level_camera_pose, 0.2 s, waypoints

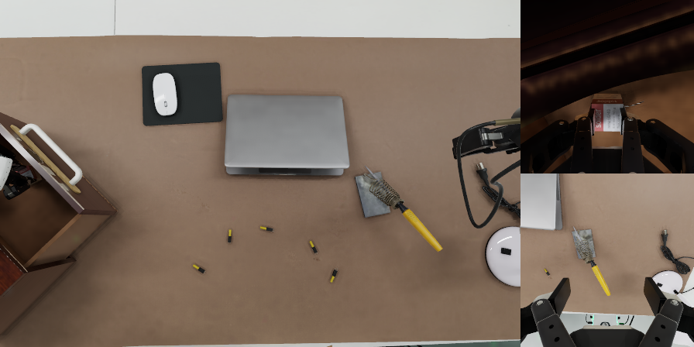R 387 555 109, 1 100 -6, 100 -1 9, 88. L -550 814 97, 0 100 -1, 48 -1 -88, 30. Camera 866, 2 99 12, 100 -2 0
R597639277501600494600499509088 L363703274500600499548499412030

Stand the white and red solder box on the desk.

L363685274500600500548500412000
